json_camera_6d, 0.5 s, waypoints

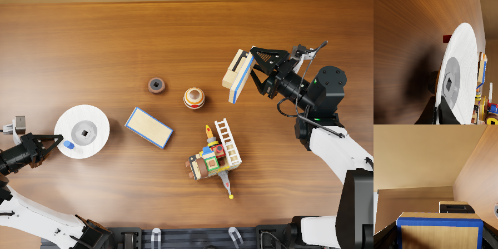R 161 -155 761, -74 -61 29, 6 38 93, 64. L -359 41 884, 71 -41 58, 43 -40 -81, 4. Camera 903, 0 -31 -95
{"right": {"position": [0.161, -0.155, 0.761], "rotation": [0.675, -0.698, 0.239, 0.060, 0.375, 0.925], "gripper": 0.064}, "left": {"position": [-0.359, 0.041, 0.884], "rotation": [-0.566, -0.817, 0.109, 0.427, -0.404, -0.809], "gripper": 0.004}}

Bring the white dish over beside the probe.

{"right": {"position": [0.161, -0.155, 0.760], "rotation": [0.674, -0.699, 0.240, 0.058, 0.374, 0.926], "gripper": 0.053}, "left": {"position": [-0.360, 0.043, 0.890], "rotation": [-0.564, -0.818, 0.115, 0.429, -0.409, -0.805], "gripper": 0.000}}
